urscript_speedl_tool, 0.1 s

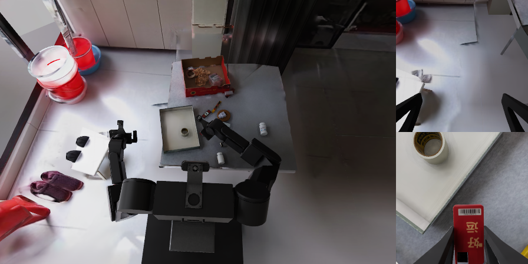R 60 1182 612, -25 94 22, 67 0 75, 33. L -393 1155 609, 0 62 78, 100 3 -2, 99. Camera 1255, 1 88 47, 100 -1 0

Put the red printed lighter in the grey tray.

speedl(in_tool([0.145, -0.013, 0.018, -0.15, 0.06, 0.61]), a=5) # right
rq_move(255) # right
speedl(in_tool([0.000, 0.000, 0.000, 0.00, 0.00, 0.00]), a=5) # left
rq_move(3) # left
